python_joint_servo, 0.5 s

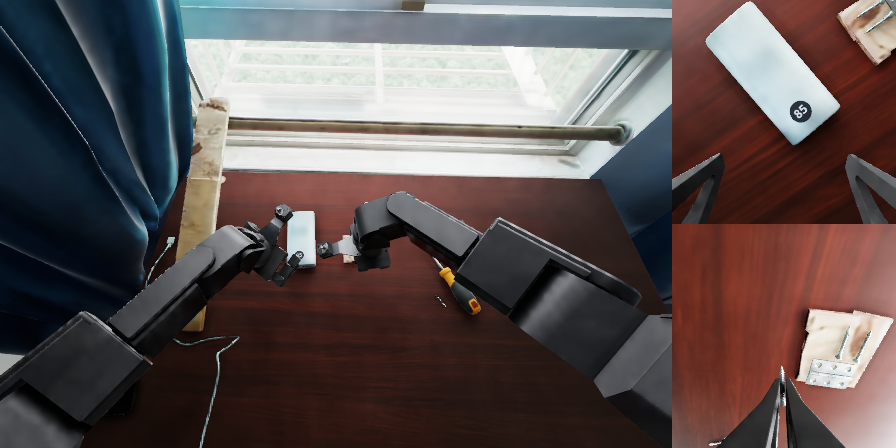R joints -33 8 58 -62 -14 53 68, 483 -30 53, 1 -1 -100, 99 15 0, 5. L joints 9 -28 -36 87 27 -5 -55, 484 169 76, 33 -23 -91, -59 -81 -1, 95. Torso joints 0. Base. Camera 217 24 684, 50 3 -87, 2 -100 -2
right.servo_j([-0.571, 0.147, 1.005, -1.081, -0.240, 0.931, 1.186])
right.gripper.move(0.005)
left.servo_j([0.159, -0.495, -0.636, 1.526, 0.472, -0.094, -0.959])
left.gripper.move(0.095)
torso.move(0.000)
base.move(0.000, 0.000, 0.000)

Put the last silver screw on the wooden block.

right.servo_j([-0.618, 0.008, 0.959, -0.828, -0.200, 0.796, 1.121])
right.gripper.move(0.000)
left.servo_j([0.080, -0.514, -0.573, 1.591, 0.474, -0.018, -0.917])
left.gripper.move(0.100)
base.move(0.000, 0.000, 0.004)
